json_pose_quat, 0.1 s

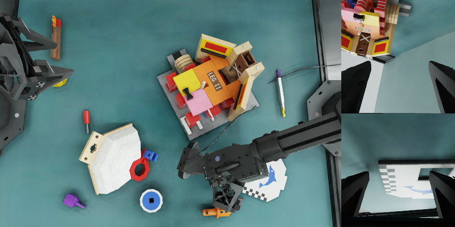R -174 -192 14, -17 -48 -86, 93 -36 1, 67. L 47 206 280, 23 -58 -78, 83 54 -15, 62. Camera -158 14 784, 21 -3 -98, 0 -100 3
{"right": {"position": [-0.174, -0.192, 0.014], "rotation": [0.152, 0.795, 0.547, -0.214], "gripper": 0.067}, "left": {"position": [0.047, 0.206, 0.280], "rotation": [0.248, 0.426, 0.842, -0.217], "gripper": 0.062}}

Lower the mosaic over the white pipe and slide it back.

{"right": {"position": [-0.172, -0.195, 0.013], "rotation": [0.154, 0.794, 0.548, -0.215], "gripper": 0.068}, "left": {"rotation": [0.248, 0.427, 0.842, -0.218], "gripper": 0.061}}
